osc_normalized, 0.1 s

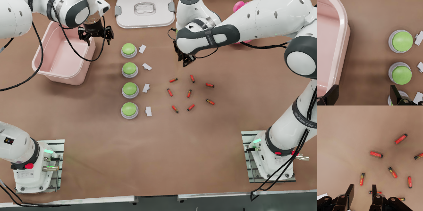R 380 -158 150, -9 1 -100, -86 -50 8, 31. L 472 223 191, -3 1 -100, -1 -100 -1, 84. Camera -272 -23 1195, 39 -1 -92, -5 -100 -1

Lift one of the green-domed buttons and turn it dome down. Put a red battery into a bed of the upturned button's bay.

[-0.033, 0.068, -0.120, 0.001, -0.022, -0.069, 0.26, -0.049, -0.137, -0.090, -0.003, -0.006, 0.001, -0.99]
